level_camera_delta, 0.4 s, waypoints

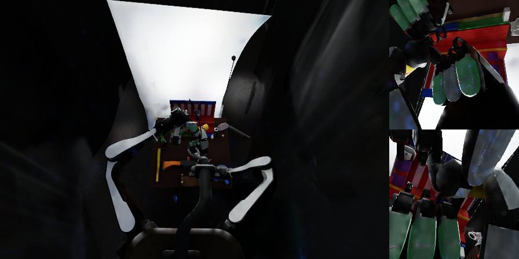R 37 914 575, 52 -50 69, 40 -57 -71, 27, tips 46 97 68, 47 46 72, 21 76 6, 35 74 -11, 48 72 -25. L 10 915 559, 82 57 -1, -41 60 69, 32, tips 31 -98 73, 31 -41 76, 20 -73 13, 36 -71 1, 49 -73 -16. Camera 1123, 1 84 54, 100 -1 0

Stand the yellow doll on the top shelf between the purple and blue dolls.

R501500501500500500473 L500500500500500500518t500496501i500504501
